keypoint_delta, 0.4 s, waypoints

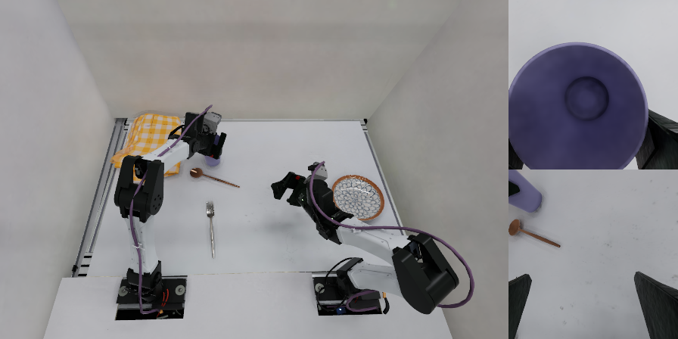R 127 821 499, -36 34 87, 83 54 13, 96. L -151 862 703, 30 67 67, 90 2 -43, 83. Camera 950, 2 82 57, 100 -2 0

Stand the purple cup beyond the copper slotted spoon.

R500500500 L501509501523494484505500508
